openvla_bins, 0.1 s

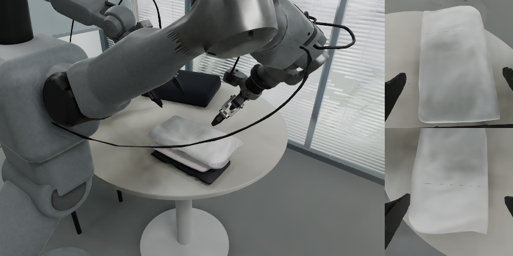R 83 -30 877, -48 51 71, 55 -45 70, 100. L -57 -83 959, 55 83 5, -59 44 -67, 100. Camera 635, 0 -84 -55

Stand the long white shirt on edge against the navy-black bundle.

122 139 125 128 128 128 151 122 138 125 130 128 132 150
